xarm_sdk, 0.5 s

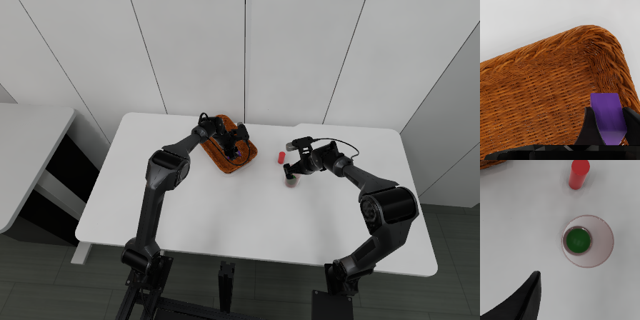R 345 -192 156, 32 10 -94, 30 -95 0, 99. L 461 58 102, 13 -33 -94, -95 -32 -1, 29. Camera -179 -1 1012, 55 3 -83, 4 -100 -2
right.set_servo_cartesian([344.9, -192.5, 156.3, -179.8, -19.6, 17.5])
right.set_gripper_position(841)
left.set_servo_cartesian([461.1, 57.5, 101.6, -179.2, -20.7, -71.4])
left.set_gripper_position(246)

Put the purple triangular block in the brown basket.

right.set_gripper_position(847)
left.set_servo_cartesian([481.0, 58.6, 47.0, -180.3, -20.3, -67.2])
left.set_gripper_position(145)
